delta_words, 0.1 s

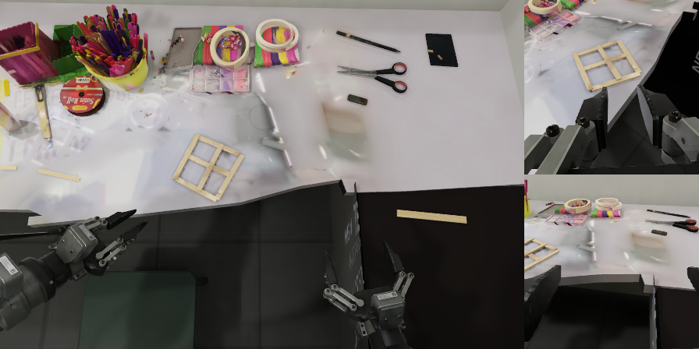R 185 702 101, -17 27 95, 98 0 17, 100. L -193 721 149, 59 53 60, 71 0 -70, 24. Camera 854, 4 95 31, 100 -4 0

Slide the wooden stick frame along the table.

L right 4 down 6 away 15 tipnear 2 cw 8 tipleft 3 close 1
